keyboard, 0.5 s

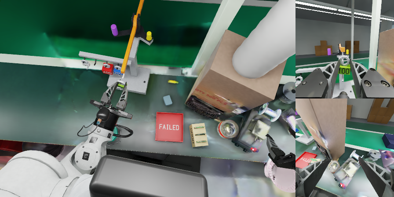R 439 653 66, -14 57 81, 98 -2 18, 82. L -91 628 236, 34 -7 94, 94 0 -34, 28. Camera 907, 0 96 28, 100 0 0

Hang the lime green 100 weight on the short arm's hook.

L> d4 f1 w22 x28
